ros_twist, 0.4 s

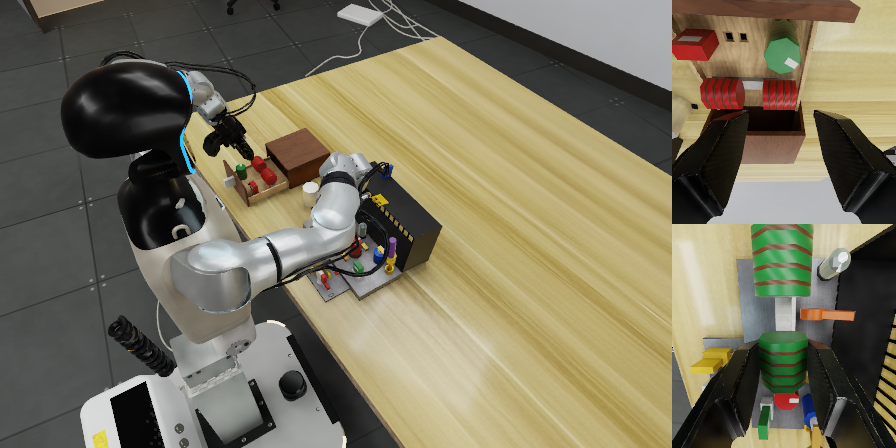R 310 56 86, -4 28 -96, 100 4 -3, 30. L 215 347 91, 35 2 -94, -8 100 -1, 45. Camera -16 -480 790, 33 56 -76, 86 -51 0

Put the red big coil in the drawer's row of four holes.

right_twist: {linear: {x: -0.001, y: 0.000, z: -0.001}, angular: {x: 0.02, y: 0.03, z: -0.03}}
right_gripper: {position: 0.000}
left_twist: {linear: {x: 0.001, y: -0.001, z: -0.001}, angular: {x: 0.00, y: 0.00, z: 0.00}}
left_gripper: {position: 0.045}
